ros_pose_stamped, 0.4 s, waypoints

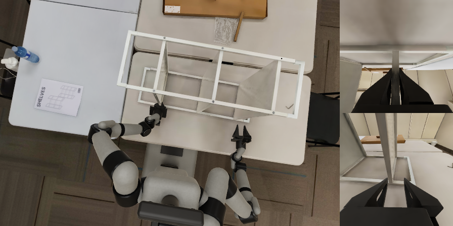R 312 -384 85, 97 4 -23, 4 -100 0, 40. L 383 126 65, 72 -3 -70, 3 100 -1, 15. Camera 227 38 1309, 8 2 -100, 15 -99 0
right_pose: {position: {x: 0.3125, y: -0.3842, z: 0.0849}, orientation: {x: -0.784, y: -0.017, z: -0.621, w: 0.010}}
right_gripper: {position: 0.0401}
left_pose: {position: {x: 0.3829, y: 0.1256, z: 0.0650}, orientation: {x: 0.013, y: 0.921, z: -0.009, w: 0.388}}
left_gripper: {position: 0.0146}

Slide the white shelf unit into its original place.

right_pose: {position: {x: 0.3163, y: -0.3603, z: 0.0857}, orientation: {x: -0.775, y: 0.011, z: -0.632, w: -0.004}}
right_gripper: {position: 0.0403}
left_pose: {position: {x: 0.3831, y: 0.1234, z: 0.0640}, orientation: {x: 0.013, y: 0.923, z: -0.010, w: 0.385}}
left_gripper: {position: 0.0000}
